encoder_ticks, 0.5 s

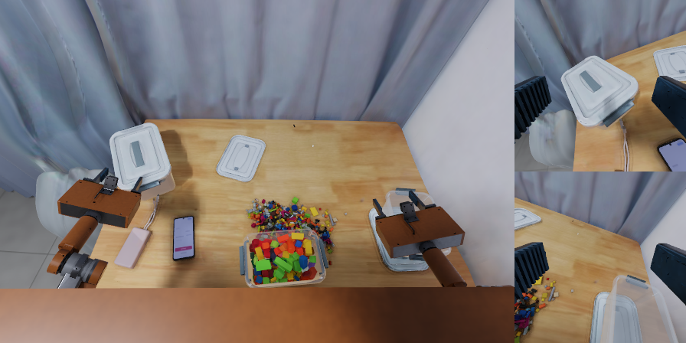R joints 69 -70 -85 -118 12 29 -8, 386 -386 301, 93 0 -37, 12 -95 28, 88. L joints -64 -82 106 -129 30 38 -10, 460 400 313, 93 2 -37, -11 -94 -33, 88. Torso joints 359. Base. Camera 64 -2 920, 56 0 -83, 0 -100 0
2837,1253,1082,704,2181,2382,1958,88,1319,1113,3257,582,2387,2485,1932,88,359,0,0,2048

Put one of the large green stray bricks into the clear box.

2863,1197,1066,711,2124,2465,1970,88,1319,1113,3257,582,2387,2485,1932,88,359,0,0,2048
